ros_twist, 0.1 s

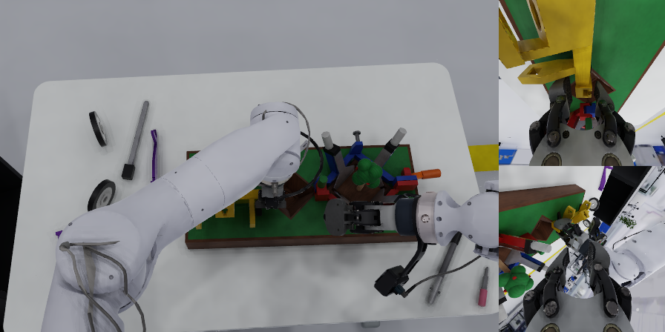R 379 -87 222, 21 82 -53, -25 57 78, 30. L 476 9 84, 0 1 -100, 100 -4 0, 39. Camera 139 72 1019, 39 -2 -92, -6 -100 0

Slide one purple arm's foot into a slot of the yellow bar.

right_twist: {linear: {x: 0.000, y: 0.000, z: 0.000}, angular: {x: 0.00, y: 0.00, z: 0.00}}
right_gripper: {position: 0.031}
left_twist: {linear: {x: -0.006, y: 0.004, z: 0.102}, angular: {x: 0.00, y: 0.00, z: 0.00}}
left_gripper: {position: 0.039}
